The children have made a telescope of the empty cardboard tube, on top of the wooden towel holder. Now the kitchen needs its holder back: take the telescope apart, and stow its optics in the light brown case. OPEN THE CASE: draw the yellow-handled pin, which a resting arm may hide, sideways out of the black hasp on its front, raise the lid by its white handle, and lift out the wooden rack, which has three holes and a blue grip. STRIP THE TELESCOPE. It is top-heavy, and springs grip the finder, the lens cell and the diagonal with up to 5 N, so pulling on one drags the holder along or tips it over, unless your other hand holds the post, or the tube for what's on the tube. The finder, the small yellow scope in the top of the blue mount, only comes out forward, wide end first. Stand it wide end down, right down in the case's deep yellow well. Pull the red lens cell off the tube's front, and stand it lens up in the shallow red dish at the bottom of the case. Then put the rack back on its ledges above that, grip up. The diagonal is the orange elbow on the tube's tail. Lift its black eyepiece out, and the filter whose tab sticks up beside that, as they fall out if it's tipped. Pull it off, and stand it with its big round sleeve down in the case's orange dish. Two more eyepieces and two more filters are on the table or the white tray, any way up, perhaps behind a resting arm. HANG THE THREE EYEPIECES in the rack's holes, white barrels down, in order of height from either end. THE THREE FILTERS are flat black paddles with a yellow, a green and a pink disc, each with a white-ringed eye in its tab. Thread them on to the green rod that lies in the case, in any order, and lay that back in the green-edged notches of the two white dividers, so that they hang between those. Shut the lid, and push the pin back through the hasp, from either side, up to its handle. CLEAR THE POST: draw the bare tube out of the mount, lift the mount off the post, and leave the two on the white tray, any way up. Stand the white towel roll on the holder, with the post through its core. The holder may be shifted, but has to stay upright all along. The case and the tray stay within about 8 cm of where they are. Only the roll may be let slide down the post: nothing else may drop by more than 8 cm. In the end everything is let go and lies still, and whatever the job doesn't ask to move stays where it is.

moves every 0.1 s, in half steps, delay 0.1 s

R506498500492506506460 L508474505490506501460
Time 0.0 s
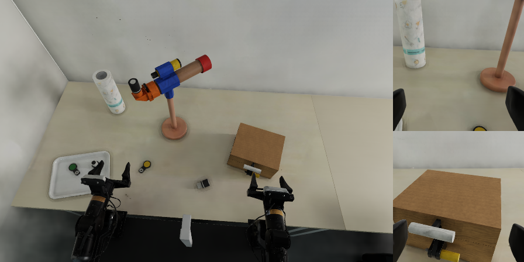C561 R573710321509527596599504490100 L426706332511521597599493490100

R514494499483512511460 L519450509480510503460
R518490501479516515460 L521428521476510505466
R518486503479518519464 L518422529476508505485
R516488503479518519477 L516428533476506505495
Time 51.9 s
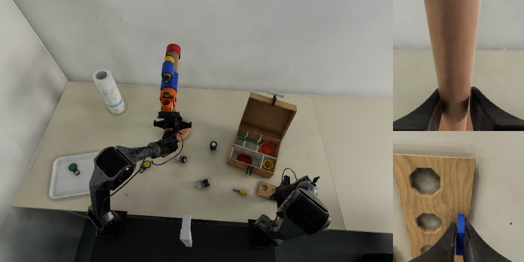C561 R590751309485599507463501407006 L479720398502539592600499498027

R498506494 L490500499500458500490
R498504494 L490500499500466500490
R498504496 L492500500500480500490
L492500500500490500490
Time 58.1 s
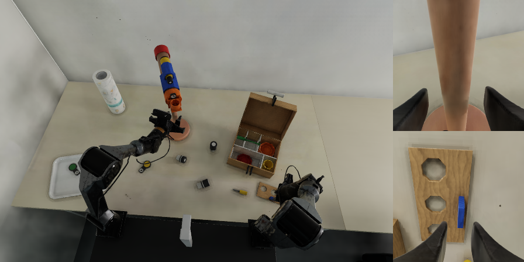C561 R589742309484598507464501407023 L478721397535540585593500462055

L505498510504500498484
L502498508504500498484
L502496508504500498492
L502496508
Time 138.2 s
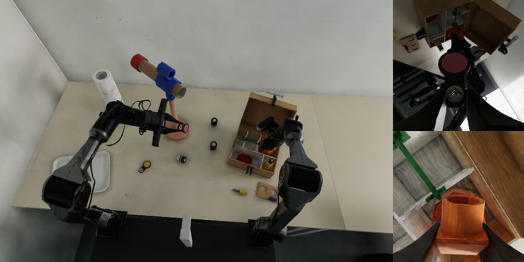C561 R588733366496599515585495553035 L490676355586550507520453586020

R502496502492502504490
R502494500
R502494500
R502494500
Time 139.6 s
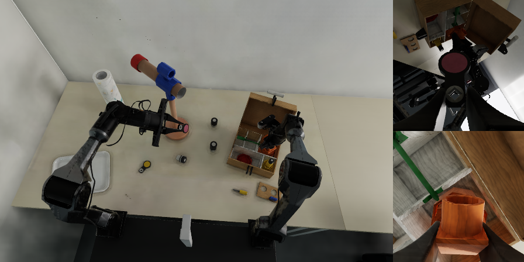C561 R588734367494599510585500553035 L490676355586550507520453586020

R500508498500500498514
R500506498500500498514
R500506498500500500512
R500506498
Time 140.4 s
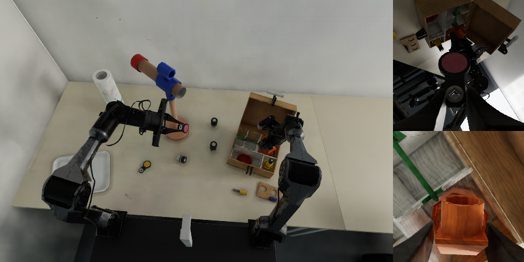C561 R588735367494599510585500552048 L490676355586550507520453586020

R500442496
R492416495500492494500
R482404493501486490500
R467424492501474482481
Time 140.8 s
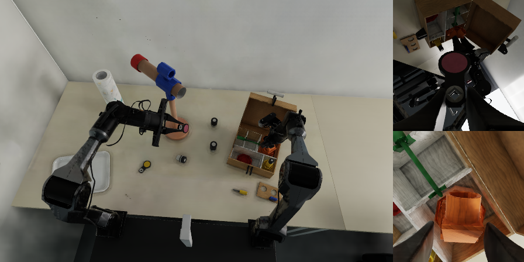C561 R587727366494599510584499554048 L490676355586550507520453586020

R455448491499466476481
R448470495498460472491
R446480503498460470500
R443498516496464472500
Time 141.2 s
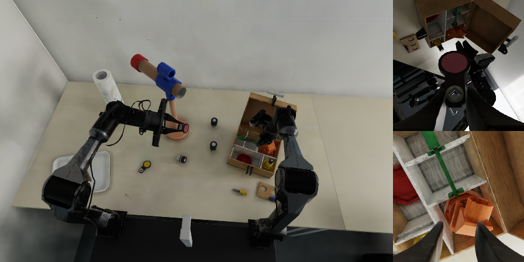C561 R579720366504599510571490570031 L490676355586550507520453586020

R439514526494468474500
R450518529495476478500
R450522529497480478500
R452520527499482480500
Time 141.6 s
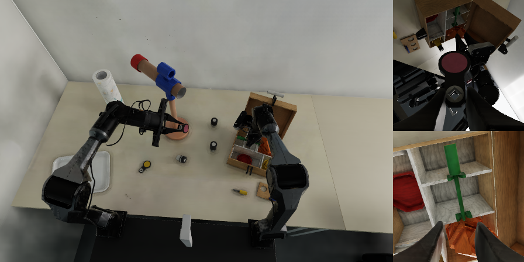C561 R569723370515598510554483583031 L490676355586550507520453586020

R458518527499484482500
R461514524501486486500
R473508520501490490500
R479504515502492492500
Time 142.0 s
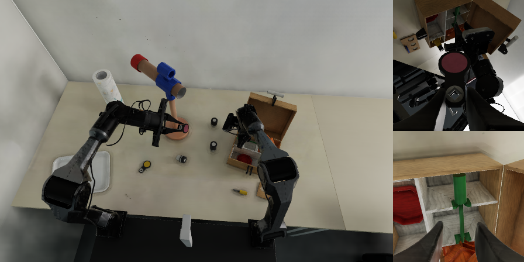C561 R561727373523597510544481588031 L490676355586550507520453586020

R481502513502494492500
R483500513502496492500
R483500511504496494500
R487500511504496494500
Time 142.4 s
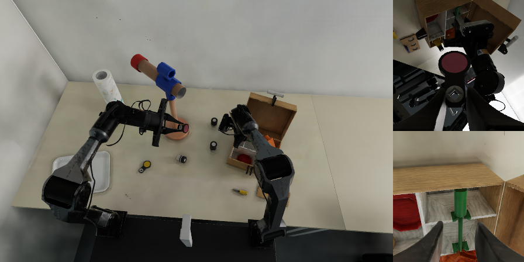C561 R558729374525596511539479590031 L490676355586550507520453586020

R487500511502496494500
R487500511502496494500
R491498509502496496500
R495496508
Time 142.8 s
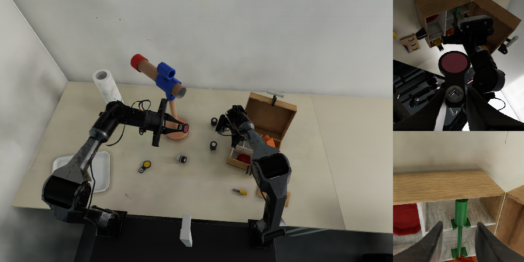C561 R556730375527596512536479591031 L490676355586550507520453586020

R498494506
R500492506
R500492506
R500492506
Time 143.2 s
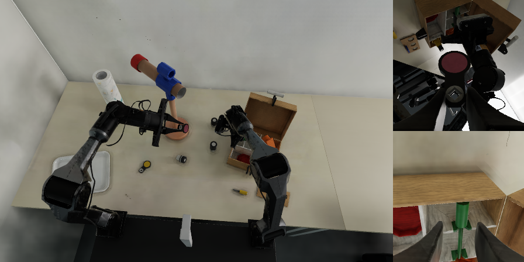C561 R555730375527595512536479591031 L490676355586550507520453586020

R500494504
hold
hold
hold
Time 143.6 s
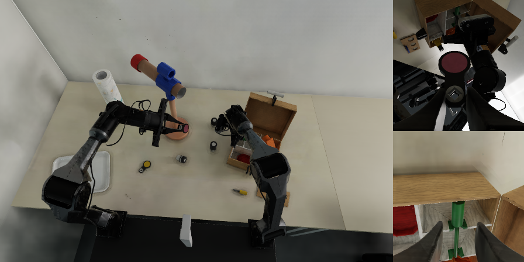C561 R555730376528595513535477591031 L490676355586550507520453586020

R508526502498502498500
R516554503496502498500
R518564505
R520564505496500498500
R516540503
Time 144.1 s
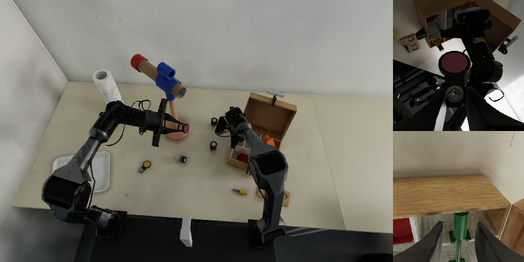C561 R557737377529595511535479591031 L490676355586550507520453586020

R510520501
R506508500500500502493
R506504498500500502493
R506504498
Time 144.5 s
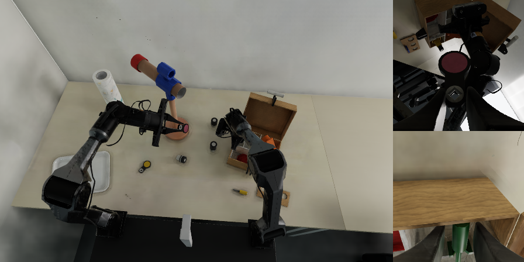C561 R558740377530595510535479591026 L490676355586550507520453586020

hold
hold
hold
hold
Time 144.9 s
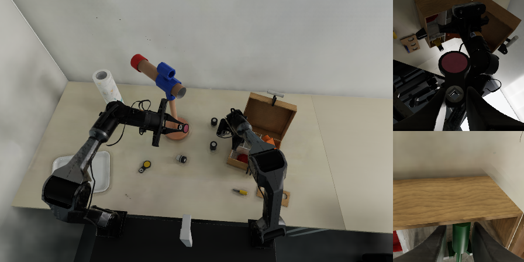C561 R559741377530595510535479591024 L490676355586550507520453586020

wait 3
R498498500500500500476
R498498500500500500476
R498498500500500500486
R498498500500500500487
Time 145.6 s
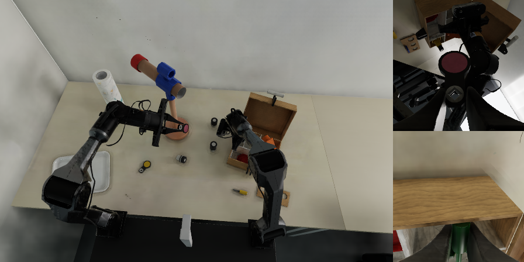C561 R559741377529595510535479591014 L490676355586550507520453586020

R498498500500500500487
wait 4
R498474500502502500490
R498454500
R500448500
R494454498504512504490
R490464497506520508490
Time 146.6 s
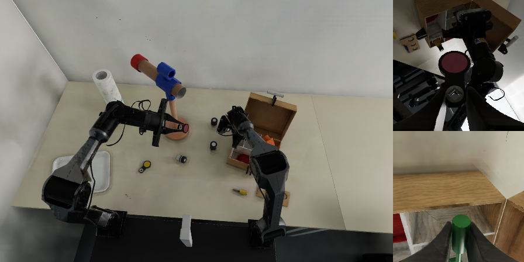C561 R558734378529595512537478590014 L490676355586550507520453586020

R488472495507524510490
R486480495509530511490
R484488497509532513490
R486492497507532512490
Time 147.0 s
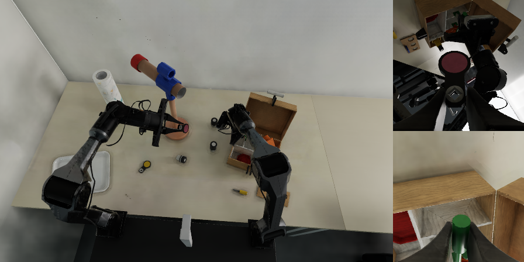C561 R556730377525596512549476584014 L490676355586550507520453586020

R484492499507530512490
R484492499507530512490
R484492499507532512490
R488494499504522508490
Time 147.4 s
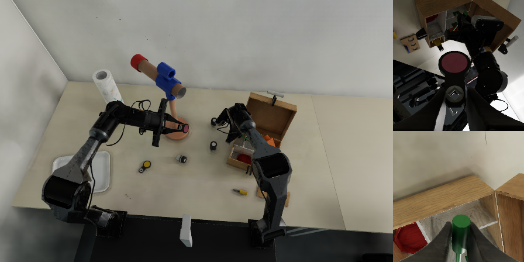C561 R553729377520597513564477574014 L490676355586550507520453586020

R494496498502514504490
R498496498500506502490
hold
hold
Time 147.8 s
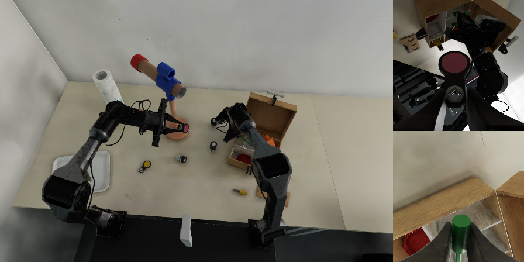C561 R552729377519597513569478569014 L490676355586550507520453586020

hold
hold
hold
R492496500502516506490
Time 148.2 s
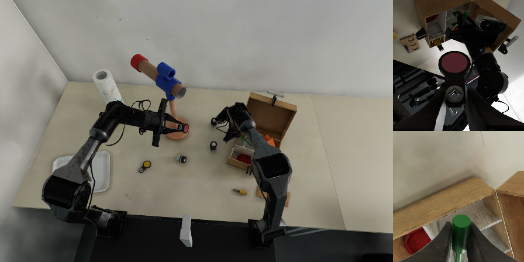C561 R552728377519597512570478568014 L490676355586550507520453586020

R482492499505530514490
R474490500507540518490
R472490500507544520490
R472490500507546520490
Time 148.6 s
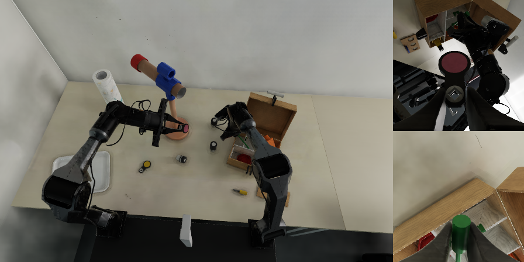C561 R550727377514598512581481555014 L490676355586550507520453586020

R472488498505546520490
R470488498505546522490
R468488500503544522490
R466490500503544522490
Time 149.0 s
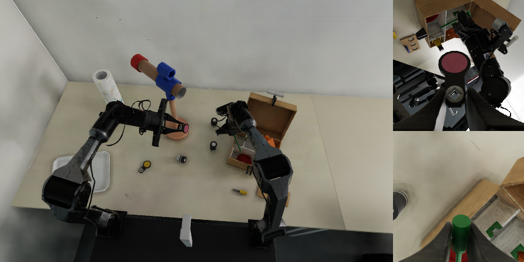C561 R545725377507599513594489532014 L490676355586550507520453586020

R466490502503546520490
R462494502503546520490
R460494502503546520490
R458496503503546520490
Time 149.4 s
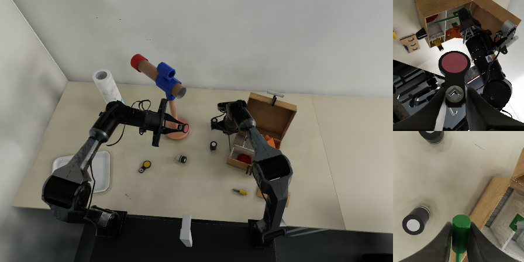C561 R540724377500599514600499506014 L490676355586550507520453586020

R454498507505546520490
R451500511505546520490
R449500511505546522490
R449502511505546522490
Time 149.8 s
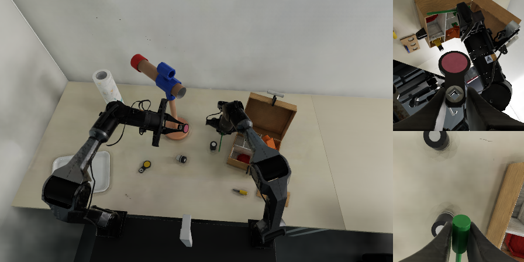C561 R533723377495599515597509479014 L490676355586550507520453586020

R449506511503546520490
R448508509501546520490
R450510507501546520490
R450512507499546522490
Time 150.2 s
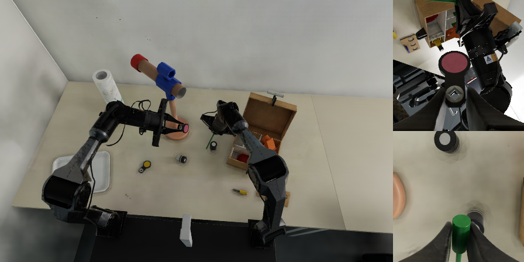C561 R525722377489597519587519455014 L490676355586550507520453586020

R450512507499546522490
R450514505497546522490
R450514503495546522490
R450516501493544522490
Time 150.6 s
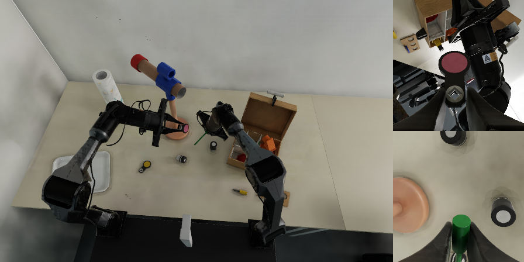C561 R517722378483596523570528434014 L490676355586550507520453586020

R450514501493544522490
R450514501493544522490
R450512501493544522490
R452510501491544523490
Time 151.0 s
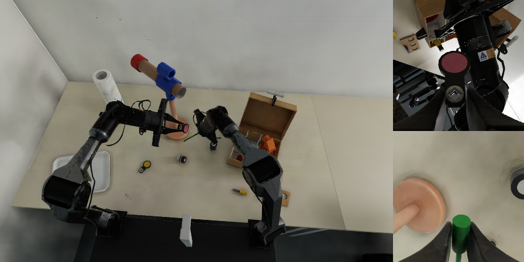C561 R509723377478594524547532418014 L490676355586550507520453586020

R452510499491544525490
R460508500493536520490 L485520517496490504490
R466510502495530516490 L470542532495482508490
R480512501495518510490 L470542532495482508490
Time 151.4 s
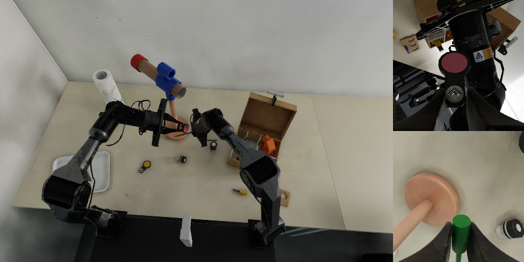C561 R502723376473592527522533408014 L489677355586551508519454586020

R490514503496510504490 L462550536495478508490
R494514502 L456558541493474510490
R496512504 L449568545493470512490
R498510504 L462550534495478508490
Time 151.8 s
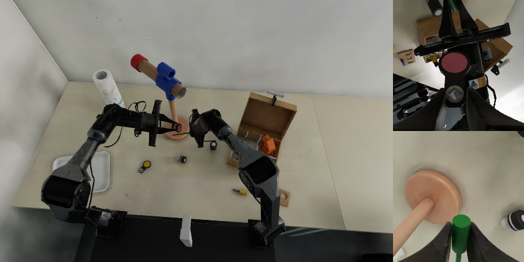C561 R500723376472592526516532406014 L483684360582555516511458590020

R498510506 L462552530495478510490
R498508504 L458560531493476510490
R500504504 L448572533491472513490
L462554526495480510490
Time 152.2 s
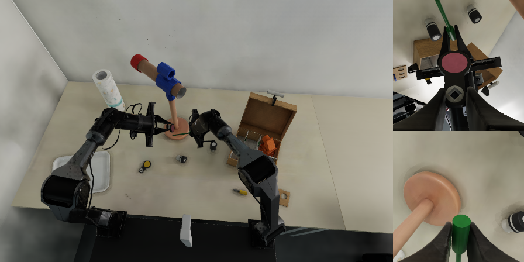C561 R500724376472592526515531406014 L477692365576560524502461592020

L473562524495480514490
L479576523493478516490
L481588523491476519490
L493590520493476520490
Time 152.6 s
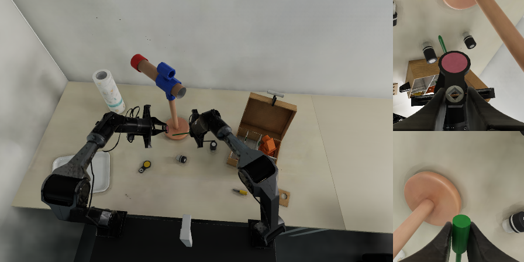C561 R500724376472592526515532406014 L472701368569566531493463593020

L505582516497480520490
L511572513499482520490
L509562511501486516490
L507552510501488514490
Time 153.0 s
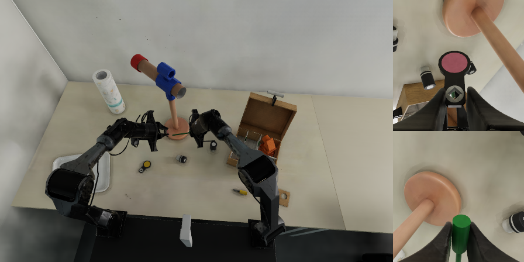C561 R500724376472592526515532406014 L473713370558573537487464592020

L506544508501492512490
L506538506503492510490
L504534504503494510490
L504532502503494510490
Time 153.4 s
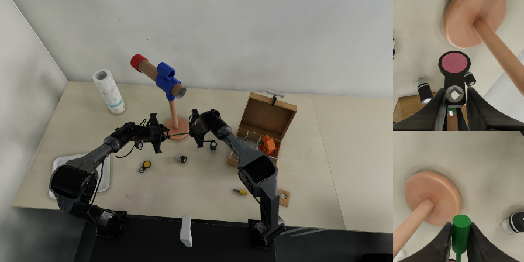C561 R500724376472592526516532406014 L474718371553575540485462591020

L504530502500494508490
L504530502502496508490
L502528502502496508490
L500522502500498506490
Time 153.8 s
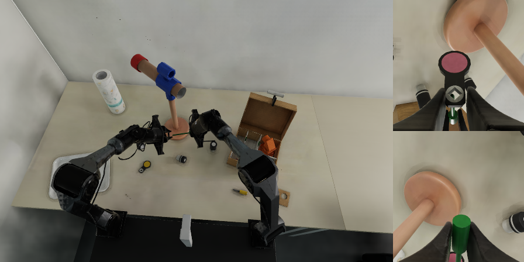C561 R500724376472592526516532406014 L475721371549576543483460590020

L500516502
L498514500
L498512500
L500512500
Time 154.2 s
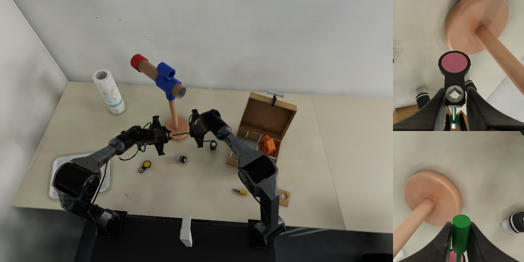C561 R500724376472592526516532406014 L475722371548576543483460590020

L500512500
L500510500
L498506500
hold
hold
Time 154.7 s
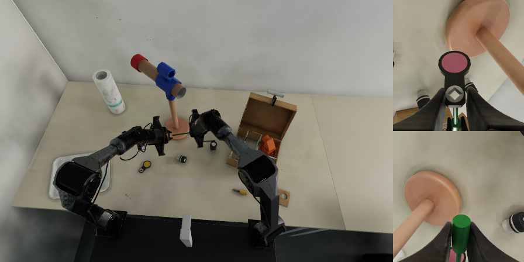C561 R500724376472592526516532406014 L475724371547577543484460590020

hold
L504500502500498504490
L506498502500496506490
L508496503500496508490
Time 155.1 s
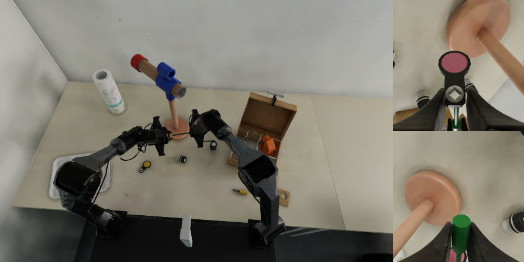C561 R500724376472592526516532406014 L475724371546578543483460590020

L510490507502496506490
L509490509
L504490508
L504490508
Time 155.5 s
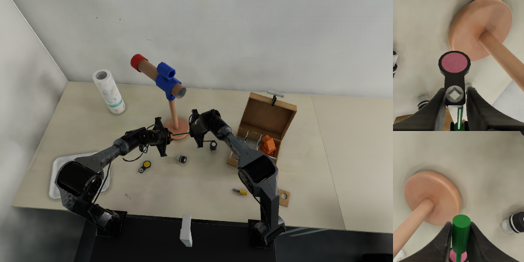C561 R500724376472592526516532406014 L476725371542580543483460590020

L506490508
L506490508
L506492508
L506494506
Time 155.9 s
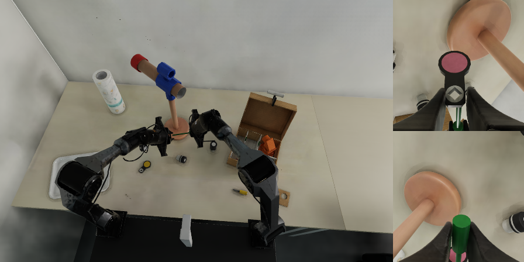C561 R500724376472592526516532406014 L476724371542580543483460590020

L506494506
L506494506
L506494506
L506492506
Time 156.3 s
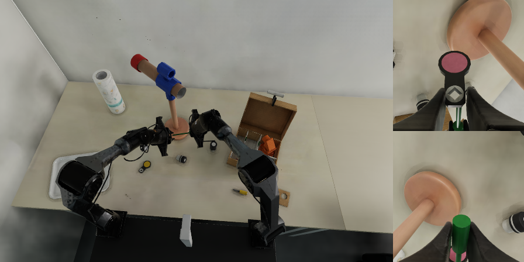C561 R500724376472592526516532406014 L477724371542580543483460590020

L508494505
L510494505
L512494507
L512492507
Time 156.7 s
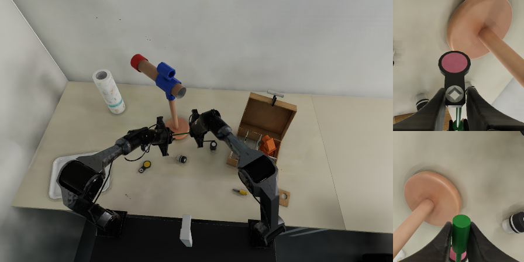C561 R500725376472592526516532406014 L478724371542580543483460590020

L516492507
L514492505
R496500498 L512492503
R496500496 L510492503
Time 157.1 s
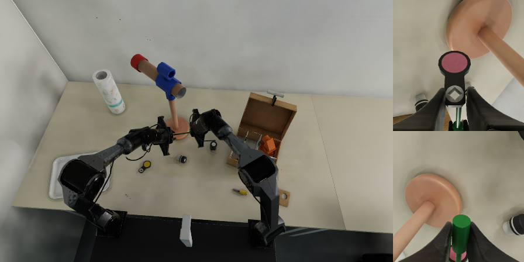C561 R501725377472592527515532406014 L479725372541580543483460590020

R496500496 L510492503
R496500496 L510492503
R496500496 L510490503
R496500498 L510492503
R496500496 L508492503
R494500496 L508492502
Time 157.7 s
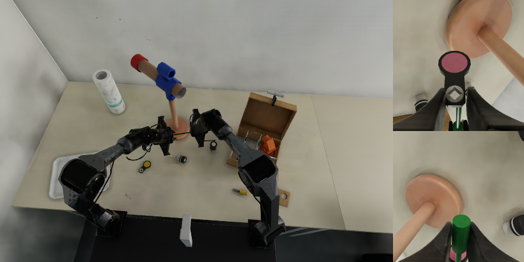C561 R501725377472592527515532406014 L479725372541580543483460590020

R494500496 L506492502
R494500496 L506492502
R494500496 L506494502
R494500496 L506494502
R494500496 L504494502
R494500496 L504494500
R494500496 L504494500
R496500496 L504494500
R496500496 L504494500
R496500496 L504494500
R496500496 L504494500
R494500496 L504494500
R494500496 L504494500
R496500496 L504496500
R494500496 L504494500
R494500496 L496494498
R494500496 L490496499
R494500496 L486496497
R494500496 L482496495
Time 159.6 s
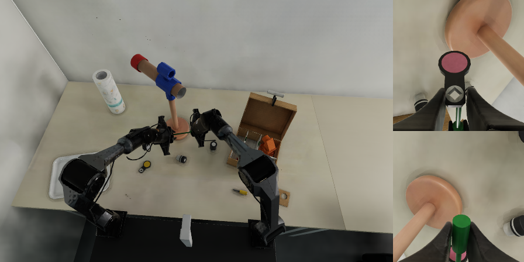C561 R501725377473592527515532406014 L479725372542580543484460590020

R496500496 L476496495
L474498496
L478500495
R512502505 L476508495
